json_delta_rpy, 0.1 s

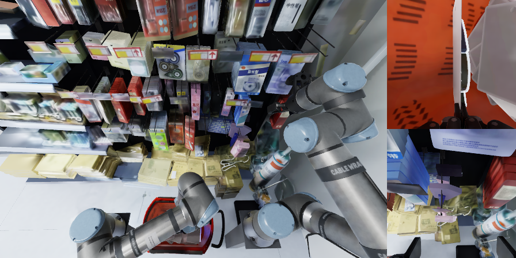R 371 -418 1164, 47 0 -88, -1 -100 -1, 88. L 40 99 268, -18 72 -68, 16 -66 -74, 3. Camera -115 -31 1662, 63 -2 -78, -2 -100 1

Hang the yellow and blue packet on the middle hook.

{"left": {"grip": 0.00}}
